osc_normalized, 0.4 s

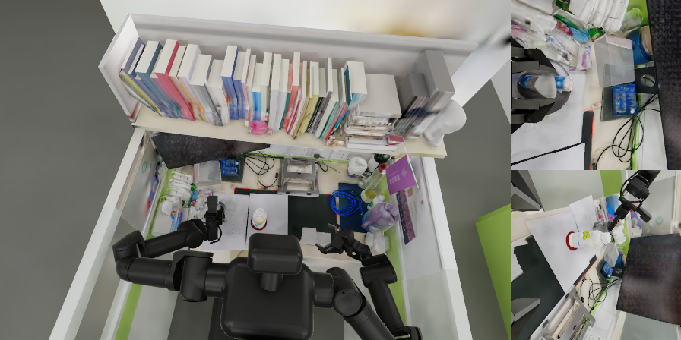R 274 -235 201, 45 79 -42, 87 -50 0, 106. L 375 262 117, 69 7 -72, 9 -100 0, 35. Camera -101 50 1435, 48 3 -88, 9 -100 2

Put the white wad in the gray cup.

[0.000, 0.000, 0.000, 0.000, 0.000, 0.000, -1.00, 0.001, -0.002, 0.002, -0.004, 0.000, 0.000, 0.06]
